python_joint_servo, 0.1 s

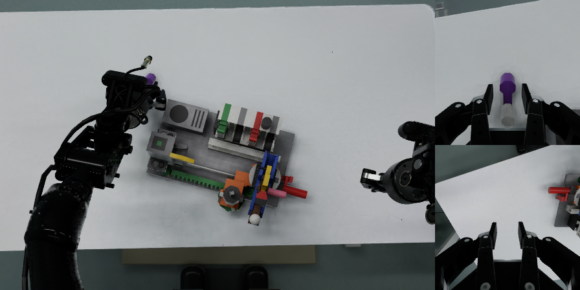R joints 137 -33 -78 101 3 35 -21, 311 -302 213, 4 -1 -100, 27 96 0, 35. L joints -68 7 21 -32 58 -12 3, 585 192 47, 64 -15 -76, -22 -97 1, 43. Camera 186 27 1243, 21 0 -98, -1 -100 0
right.servo_j([2.388, -0.569, -1.354, 1.771, 0.055, 0.606, -0.359])
right.gripper.move(0.035)
left.servo_j([-1.183, 0.129, 0.372, -0.555, 1.013, -0.209, 0.056])
left.gripper.move(0.043)

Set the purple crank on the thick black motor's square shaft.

right.gripper.move(0.036)
left.servo_j([-1.159, 0.073, 0.378, -0.440, 1.020, -0.236, 0.004])
left.gripper.move(0.044)
